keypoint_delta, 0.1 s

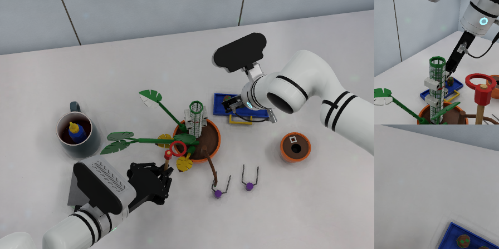R 105 939 409, -16 93 33, 90 0 44, 28. L -39 864 235, 57 57 59, 73 -1 -69, 5. Camera 1030, 0 94 35, 100 0 0

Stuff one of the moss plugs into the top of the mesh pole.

R504520500488491516496490520 L500500500496500504504500497
